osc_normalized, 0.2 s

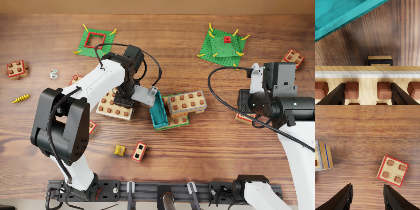R 267 -244 189, 47 2 -88, 1 -100 -1, 31. L 309 129 55, -2 0 -100, -98 21 2, 45. Camera -7 14 837, 36 2 -93, 2 -100 -1

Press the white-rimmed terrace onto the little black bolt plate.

[0.000, 0.000, 0.000, 0.000, 0.000, 0.000, 0.34, -0.005, 0.001, -0.015, 0.014, 0.009, 0.000, 1.00]
